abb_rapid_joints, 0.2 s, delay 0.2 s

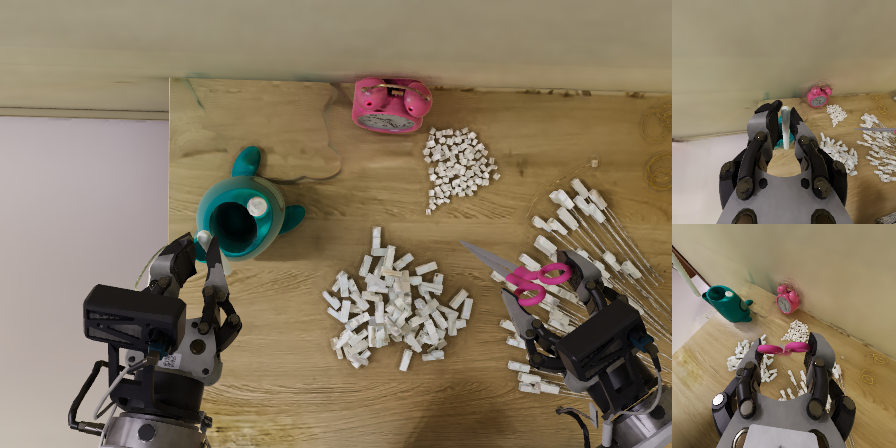R joints -74 -67 74 -109 -61 -11 46, 509 -111 219, 73 51 -46, 56 -83 -2, 61. L joints 51 -36 -39 -113 21 38 -16, 540 203 268, 89 -18 -41, -14 -98 14, 9. Camera 612 150 949, -7 -9 -99, 1 -100 9
T_ROB_R: MoveAbsJ [-74.1,-67.3,74.2,-108.7,-60.7,-10.8,46.2], vmax, fine, tool0;
T_ROB_R: g_MoveTo 60.7;
T_ROB_L: MoveAbsJ [50.5,-35.6,-38.9,-113.2,21.5,38.1,-16.0], vmax, fine, tool0;
T_ROB_L: g_MoveTo 9.2;

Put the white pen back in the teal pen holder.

T_ROB_R: g_MoveTo 19.9;
T_ROB_L: MoveAbsJ [54.3,-40.7,-40.7,-106.6,22.9,34.7,-4.2], vmax, fine, tool0;
T_ROB_L: g_MoveTo 0.0;
